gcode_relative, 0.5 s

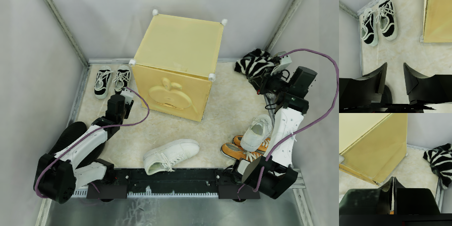R 332 -337 330, 86 43 -27, 40 -90 -16, 0. L 321 254 143, 86 6 -50, -16 -91 -39, 38. Camera -172 -5 945, 49 2 -87, 0 -100 -2

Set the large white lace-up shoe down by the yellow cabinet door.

T2 G91 G1 X-42.7 Y-41.4 Z18.7 A5.6 B0.8 C-6.9 S38.0
